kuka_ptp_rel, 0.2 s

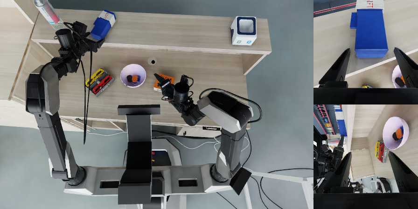R joints 41 107 -35 -68 -10 76, 382 -57 256, 79 52 -31, -22 -23 -95, 67. L joints -4 118 -94 -15 -18 9, 603 242 294, 83 -39 -40, -42 -91 0, 80. Camera 30 -49 1002, 30 0 -95, -2 -100 -1

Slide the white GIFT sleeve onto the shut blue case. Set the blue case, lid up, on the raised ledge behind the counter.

R: GRIP(67.9)
L: PTP_REL {A1 0.28, A2 -1.25, A3 1.92, A4 -0.68, A5 -0.26, A6 0.04}
L: GRIP(80.2)
